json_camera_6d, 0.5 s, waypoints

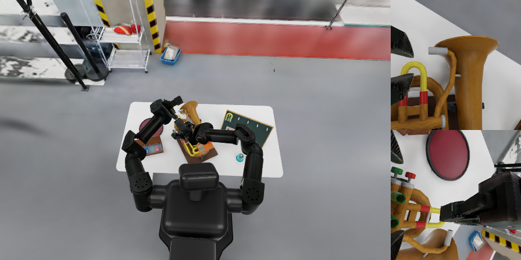R -121 -17 1438, -40 -25 88, 77 -62 17, 96. L -145 -112 1490, 26 14 95, 44 86 -25, 28. Camera 1415, -1 -47 -88
{"right": {"position": [-0.121, -0.017, 1.438], "rotation": [-0.503, -0.744, -0.440, 0.769, -0.618, 0.166], "gripper": 0.096}, "left": {"position": [-0.145, -0.112, 1.490], "rotation": [0.861, -0.481, -0.166, 0.436, 0.865, -0.249], "gripper": 0.028}}

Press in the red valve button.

{"right": {"position": [-0.122, -0.016, 1.441], "rotation": [-0.501, -0.746, -0.439, 0.770, -0.616, 0.168], "gripper": 0.096}, "left": {"position": [-0.145, -0.112, 1.490], "rotation": [0.860, -0.482, -0.166, 0.436, 0.865, -0.249], "gripper": 0.027}}
